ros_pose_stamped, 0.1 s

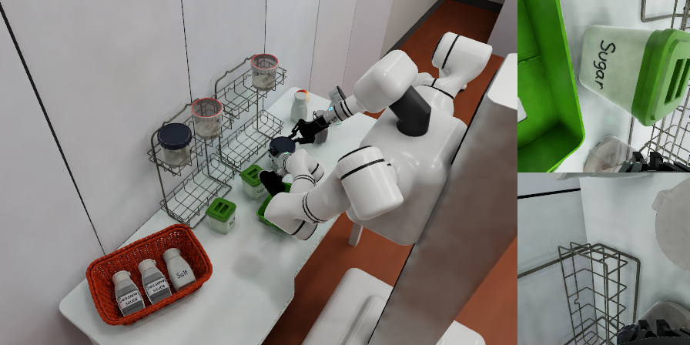R 402 -224 80, 63 47 -62, -70 1 -71, 13. L 406 -117 75, 62 -47 -62, 71 -1 71, 13. Camera -144 757 1102, 39 -56 -73, -82 -58 1
right_pose: {position: {x: 0.4017, y: -0.2238, z: 0.0796}, orientation: {x: -0.695, y: 0.569, z: -0.108, w: 0.425}}
right_gripper: {position: 0.0132}
left_pose: {position: {x: 0.4062, y: -0.1167, z: 0.0746}, orientation: {x: 0.702, y: 0.565, z: 0.104, w: 0.421}}
left_gripper: {position: 0.0129}

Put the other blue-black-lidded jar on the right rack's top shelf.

right_pose: {position: {x: 0.3975, y: -0.2102, z: 0.1073}, orientation: {x: -0.697, y: 0.564, z: -0.098, w: 0.432}}
right_gripper: {position: 0.0137}
left_pose: {position: {x: 0.3998, y: -0.1295, z: 0.1069}, orientation: {x: 0.706, y: 0.555, z: 0.094, w: 0.430}}
left_gripper: {position: 0.0142}
